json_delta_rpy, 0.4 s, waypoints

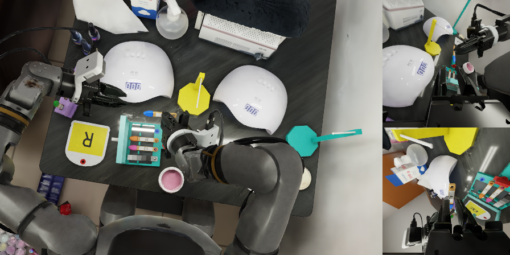R 266 31 129, 57 45 -69, -75 -5 -66, 10. L 285 129 157, 4 -89 -46, -85 -27 45, 18. Camera 146 30 859, 15 -9 -99, 17 -98 11

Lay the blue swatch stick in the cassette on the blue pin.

{"right": {"position": {"x": -16.0, "y": 0.9, "z": -25.8}, "rotation": {"roll": -5.9, "pitch": 17.9, "yaw": -1.7}, "grip": 0.06}, "left": {"position": {"x": 0.3, "y": 0.3, "z": -0.1}, "rotation": {"roll": 0.1, "pitch": 0.0, "yaw": 0.1}, "grip": 0.23}}
